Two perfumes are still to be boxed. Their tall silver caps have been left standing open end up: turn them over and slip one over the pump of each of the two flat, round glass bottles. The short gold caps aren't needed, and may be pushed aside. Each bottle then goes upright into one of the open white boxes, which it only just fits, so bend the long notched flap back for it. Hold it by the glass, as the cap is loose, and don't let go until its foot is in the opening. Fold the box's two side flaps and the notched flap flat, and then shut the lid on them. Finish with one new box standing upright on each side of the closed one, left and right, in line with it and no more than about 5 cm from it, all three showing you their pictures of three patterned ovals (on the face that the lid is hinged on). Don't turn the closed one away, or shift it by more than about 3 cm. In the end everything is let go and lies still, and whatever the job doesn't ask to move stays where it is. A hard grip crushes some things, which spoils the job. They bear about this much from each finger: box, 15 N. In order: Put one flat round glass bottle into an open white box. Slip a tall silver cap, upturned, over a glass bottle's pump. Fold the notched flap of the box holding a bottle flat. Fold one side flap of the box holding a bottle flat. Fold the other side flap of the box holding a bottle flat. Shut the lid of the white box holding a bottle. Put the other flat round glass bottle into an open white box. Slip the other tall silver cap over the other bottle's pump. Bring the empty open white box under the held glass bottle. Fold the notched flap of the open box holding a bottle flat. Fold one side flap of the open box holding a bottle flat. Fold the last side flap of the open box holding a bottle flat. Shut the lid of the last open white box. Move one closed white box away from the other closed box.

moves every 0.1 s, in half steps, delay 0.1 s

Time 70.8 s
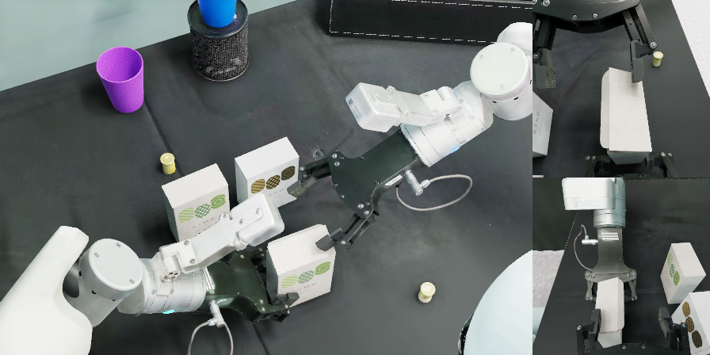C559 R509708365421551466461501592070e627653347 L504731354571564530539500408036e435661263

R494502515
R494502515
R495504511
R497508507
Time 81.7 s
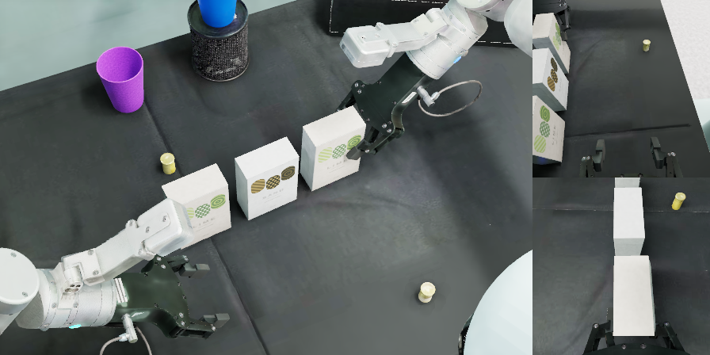C559 R523725402440574470454499589036e593651353 L483718344571564530539500408057e428650251

hold
hold
hold
R500500500500500500518
R500500500500500500518
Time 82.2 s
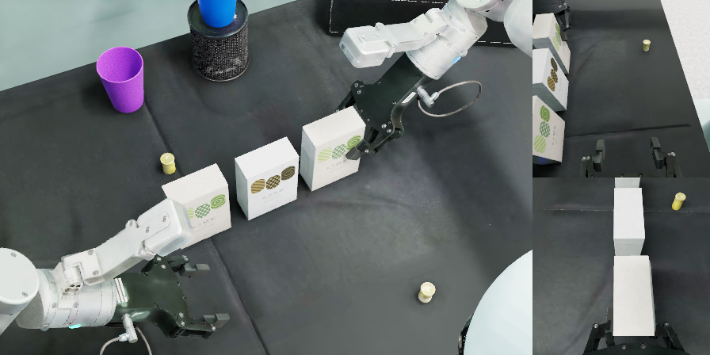C559 R523725402440574470454499589041e593651353 L483718344571564530539500408057e428650251

R500500500500500500513
hold
hold
hold
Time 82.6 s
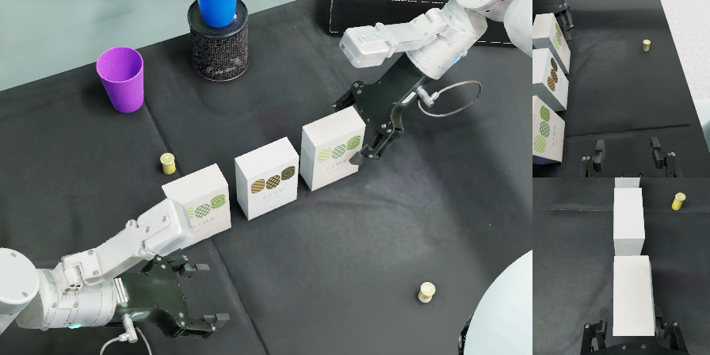C559 R523725402440574469454500589054e594650353 L483718344571564530539500408057e428650251

hold
R509490504
R516482509
R534462518
R545446523
R564440524
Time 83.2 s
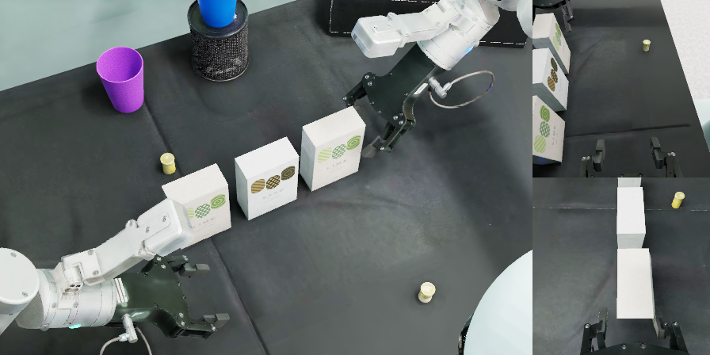C559 R530720404440574469454500589054e599647354 L483718344571564530539500408057e428650251

R571444521
R556466512
R534486507
R515492500
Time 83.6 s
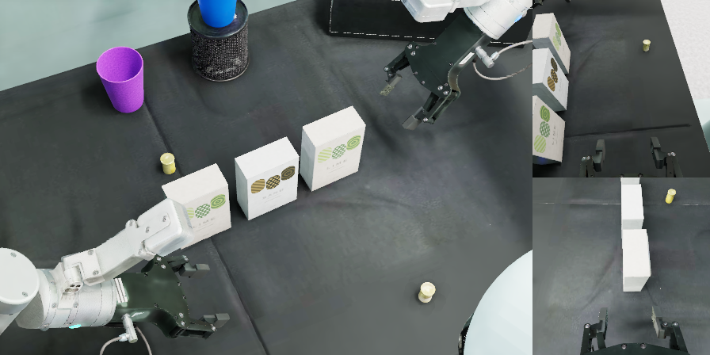C559 R540712406440574470455500589054e608641356 L483718344571564530539500408057e428650251

R514492502
R514492502
R512492503
R506494500
